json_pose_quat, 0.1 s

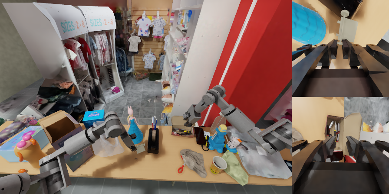R 708 -298 150, 40 4 -91, 91 -8 40, 28. L 541 79 89, 15 -23 -96, -86 -51 -1, 12. Base. Camera 101 1 814, 81 0 -58, 0 -100 0
{"right": {"position": [0.708, -0.298, 0.150], "rotation": [0.127, 0.716, 0.667, 0.163], "gripper": 0.028}, "left": {"position": [0.541, 0.079, 0.089], "rotation": [0.065, 0.860, -0.491, 0.122], "gripper": 0.012}, "base": [0.000, 0.000, 0.000]}

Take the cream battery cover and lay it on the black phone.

{"right": {"gripper": 0.029}, "left": {"position": [0.537, 0.078, 0.117], "rotation": [0.063, 0.858, -0.494, 0.127], "gripper": 0.000}}
